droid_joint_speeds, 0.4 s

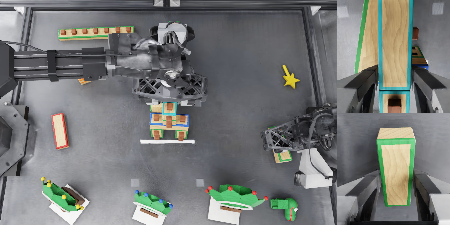R joints 3 -19 66 -4 41 -91, -7 -292 33, 2 3 -100, -13 99 3, 31. L joints 8 24 -14 2 79 -80, 74 -6 142, 2 0 -100, -3 -100 0, 31. Camera -156 -1 806, 29 0 -96, 0 -100 0

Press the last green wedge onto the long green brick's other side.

[-0.15, -0.11, -0.16, -0.07, -0.63, -0.15, 1.00, 0.00, 0.00, 0.00, 0.00, 0.00, 0.00, 1.00]
